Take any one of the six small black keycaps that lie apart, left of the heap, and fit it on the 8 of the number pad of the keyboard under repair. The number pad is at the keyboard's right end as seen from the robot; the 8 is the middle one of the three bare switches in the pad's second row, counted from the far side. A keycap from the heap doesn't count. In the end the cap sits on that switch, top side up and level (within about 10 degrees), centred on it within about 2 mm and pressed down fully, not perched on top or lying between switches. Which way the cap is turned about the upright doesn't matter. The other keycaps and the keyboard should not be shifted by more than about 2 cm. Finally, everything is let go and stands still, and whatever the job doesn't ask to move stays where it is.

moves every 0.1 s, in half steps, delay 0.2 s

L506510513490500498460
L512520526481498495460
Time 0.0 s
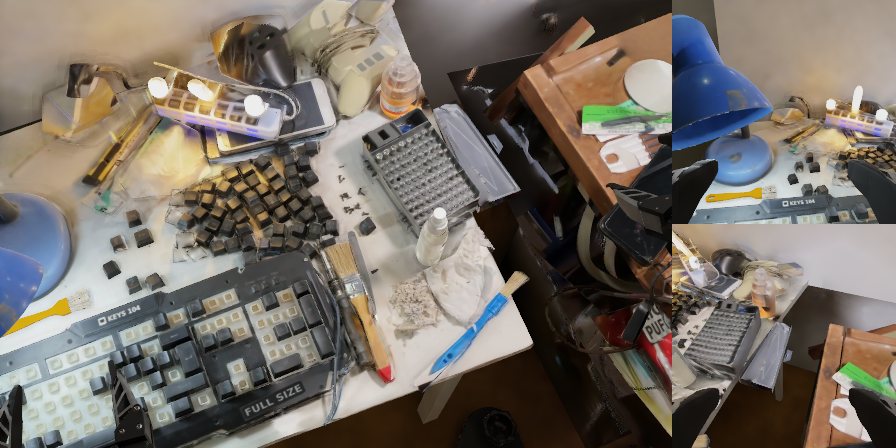C566 R582689350445560558573500569083e598677242 L442687293477526594597497524083e481665160

L516522546475496493460
L519530554469496492479
L520532556469498492491
L520536556467498492500
L518536556467496490500
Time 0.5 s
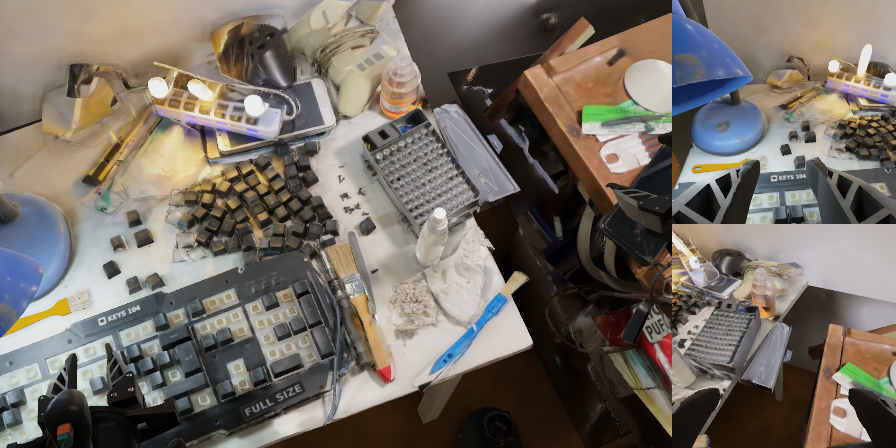C566 R582689350445560558573500569083e598677242 L446696303477551583596498527029e477675175

L517534556467496490500
L511536551465498492500e301496605
L502554545450498493500e292476632
L491570549450492495500e347474639
L474582552454484498500e396476638
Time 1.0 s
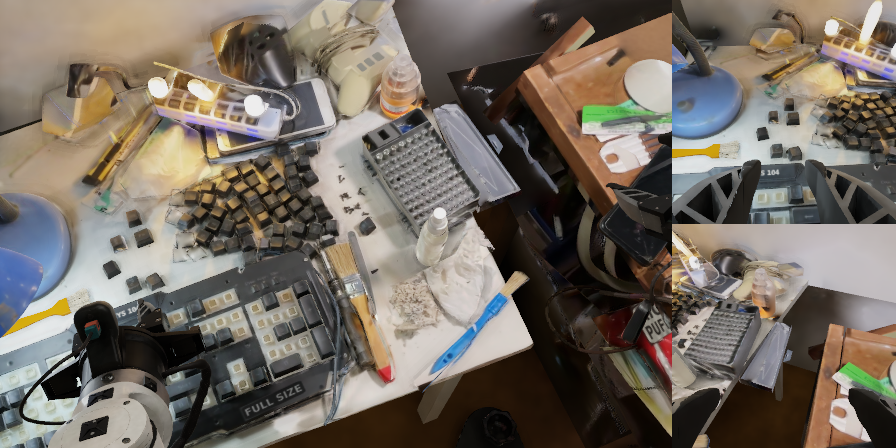C566 R582689350445560558573500569083e598677242 L452701316482568571595494530029e464681198

L466572545463482502500e435476612
L458554539481482503500e469482572
L465544534494484499500
L473536528496486499500
L478530522498488500500
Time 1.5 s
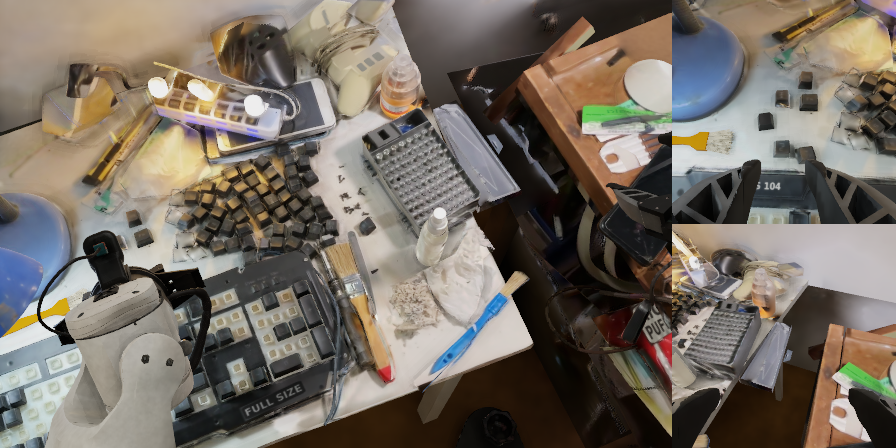C566 R582689350445560558573500569083e598677242 L445716327476582551590499543029e448677219

L485520514498494500500e472484519
L488516510498494500500e468482519
L481512513498494502500
L488514510498496500500
L490510508500496500500
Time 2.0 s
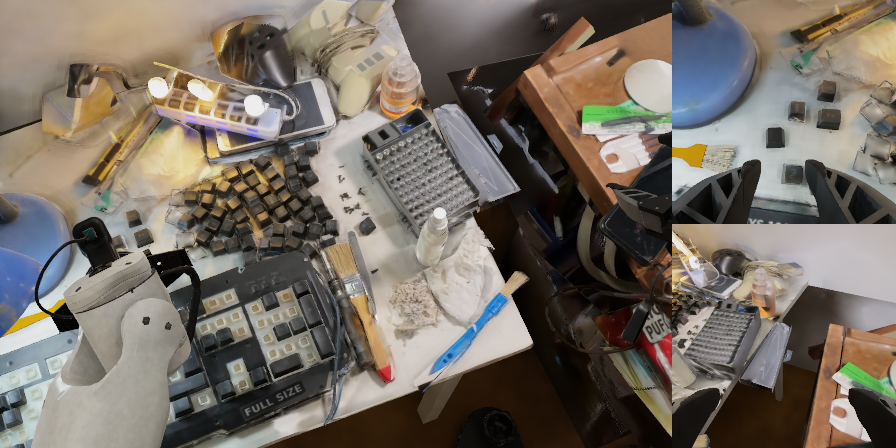C566 R582689350445560558573500569083e598677242 L441721331472583548587500550029e445675225

L491510506500496500500
L492510509498496500500e487490514
L492510509498496500500e485488516
L487506506
L494506501
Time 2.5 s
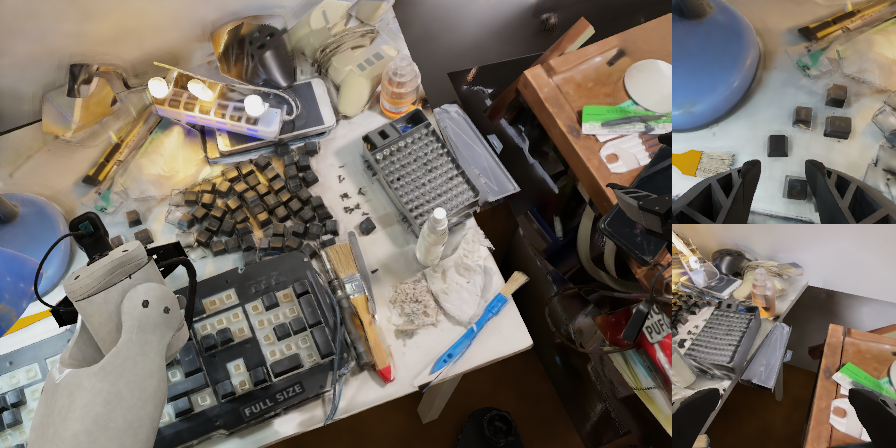C566 R582689350445560558573500569083e598677242 L439724333471584546585500553029e444674228

hold
hold
hold
L495514505500498500500
L492524509
L495526507
